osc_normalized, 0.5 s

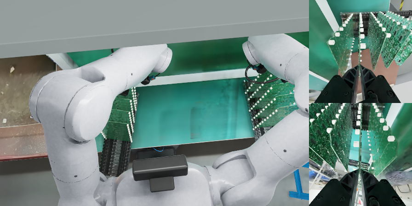R 338 -521 297, -10 -69 -72, 98 3 -17, 2. L 356 122 300, -2 53 -85, -95 24 17, 2. Camera 97 8 1117, 21 -2 -98, -11 -99 0

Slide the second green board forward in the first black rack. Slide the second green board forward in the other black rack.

[-0.015, 0.004, -0.021, -0.010, 0.010, 0.001, 1.00, -0.030, 0.005, -0.020, 0.002, 0.016, -0.002, 1.00]
